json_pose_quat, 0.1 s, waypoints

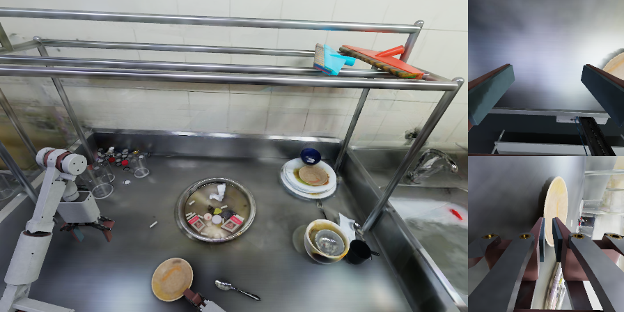R 425 118 3, 61 69 -38, 20 33 92, 9. L 526 412 135, 1 0 -100, 4 -100 0, 78. Base. Camera 111 -3 760, 81 -1 -58, 0 -100 2
{"right": {"position": [0.425, 0.118, 0.003], "rotation": [0.214, 0.269, 0.787, 0.513], "gripper": 0.009}, "left": {"position": [0.526, 0.412, 0.135], "rotation": [0.002, -1.000, -0.019, -0.003], "gripper": 0.078}, "base": [0.000, 0.000, 0.000]}

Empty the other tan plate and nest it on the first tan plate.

{"right": {"position": [0.416, 0.105, 0.025], "rotation": [0.211, 0.270, 0.790, 0.508], "gripper": 0.022}, "left": {"position": [0.525, 0.411, 0.135]}}
